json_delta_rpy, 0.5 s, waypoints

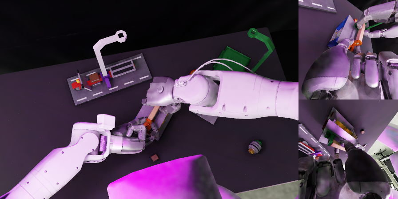R 421 -46 141, 3 3 -100, -70 -72 -4, 13, tips -45 -83 197, -44 -103 196, -28 -77 98, -6 -78 91, 12 -85 82. L 380 -9 129, 65 -70 -30, -71 -70 9, 18, tips -44 84 194, -45 110 194, -26 79 99, -6 81 93, 13 87 83. Camera 172 34 1059, 29 -6 -96, -21 -98 0

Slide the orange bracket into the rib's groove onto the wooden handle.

{"right": {"position": {"x": -0.2, "y": 0.3, "z": 0.1}, "rotation": {"roll": 0.3, "pitch": -0.1, "yaw": -0.1}, "grip": 0.17, "thumb": {"thumb_x": -2.3, "thumb_y": 4.4, "thumb_z": 1.9}, "index": {"index_x": -1.1, "index_y": -3.3, "index_z": 1.3}}, "left": {"position": {"x": 0.0, "y": 0.3, "z": 0.0}, "rotation": {"roll": 0.4, "pitch": 0.1, "yaw": 0.0}, "grip": 0.18, "thumb": {"thumb_x": -0.2, "thumb_y": -0.5, "thumb_z": 0.2}}}
